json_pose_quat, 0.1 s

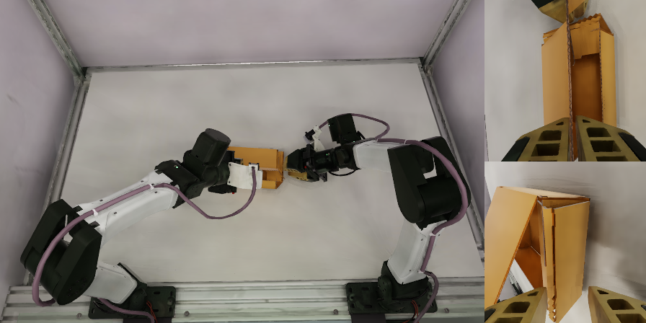R 327 -89 43, 8 82 -57, -6 -57 -82, 28. L 294 44 122, 47 -50 -73, -81 8 -58, 1. Camera -141 21 943, 49 2 -87, -1 -100 -3
{"right": {"position": [0.327, -0.089, 0.043], "rotation": [0.464, -0.885, 0.045, -0.021], "gripper": 0.028}, "left": {"position": [0.294, 0.044, 0.122], "rotation": [0.037, -0.570, 0.734, -0.366], "gripper": 0.001}}

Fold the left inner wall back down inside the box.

{"right": {"gripper": 0.027}, "left": {"position": [0.297, 0.043, 0.129], "rotation": [0.032, -0.569, 0.735, -0.367], "gripper": 0.000}}
